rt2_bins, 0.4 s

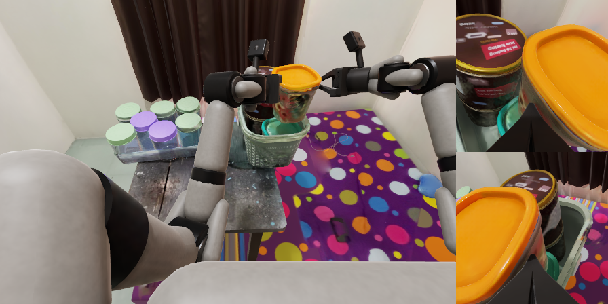R 630 -182 304, 65 63 -43, 58 -78 -25, 0. L 616 -54 295, 74 -51 -43, -43 -86 27, 0. Base. Camera 63 58 619, 70 1 -72, 1 -100 -1

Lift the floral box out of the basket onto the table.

0 124 135 128 127 127 128 255 124 136 128 129 128 126 255 128 128 128
